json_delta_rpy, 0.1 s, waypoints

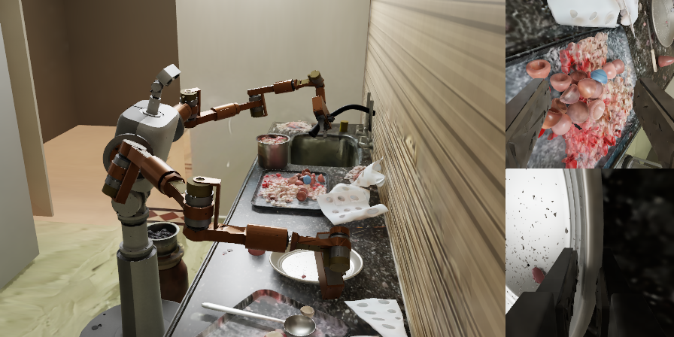R 605 -509 43, -9 55 -83, 18 -81 -56, 7. L 628 442 212, 7 -79 -61, -33 -59 73, 38. Camera 539 -1711 817, -10 93 -34, 99 11 0

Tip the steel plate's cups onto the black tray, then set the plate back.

{"right": {"position": {"x": -1.9, "y": -1.7, "z": -8.8}, "rotation": {"roll": -1.6, "pitch": 0.1, "yaw": 0.1}, "grip": 0.00}, "left": {"position": {"x": -0.1, "y": 0.8, "z": 0.5}, "rotation": {"roll": -0.5, "pitch": 0.3, "yaw": 0.1}, "grip": 0.45}}
